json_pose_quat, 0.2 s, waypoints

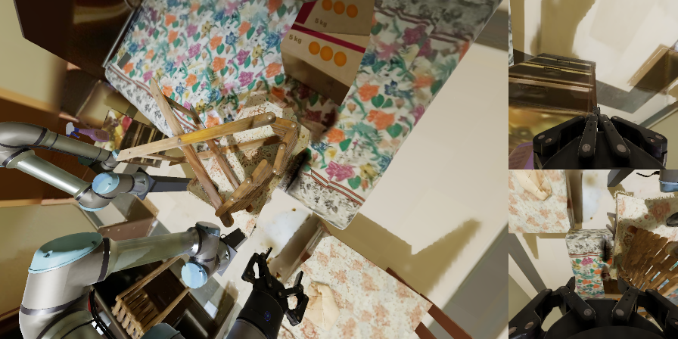R 372 -584 1004, 47 2 -88, 2 100 3, 87. L -82 807 490, -18 47 -86, -93 -36 -1, 0. Camera 555 -513 1458, -6 28 -96, 54 -80 -27
{"right": {"position": [0.372, -0.584, 1.004], "rotation": [0.244, 0.015, 0.970, 0.013], "gripper": 0.087}, "left": {"position": [-0.082, 0.807, 0.490], "rotation": [0.150, -0.797, 0.545, 0.213], "gripper": 0.000}}

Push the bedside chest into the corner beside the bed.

{"left": {"position": [-0.084, 0.809, 0.483], "rotation": [0.152, -0.795, 0.544, 0.220]}}
